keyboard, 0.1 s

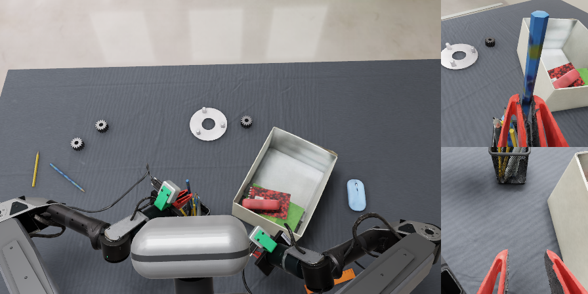R 96 1030 185, -50 76 41, 62 -1 78, 30. L -95 948 304, 63 45 63, 75 -12 -65, 6. Camera 1208, 0 90 43, 100 0 0

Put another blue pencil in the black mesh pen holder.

L> f6 s1 x6
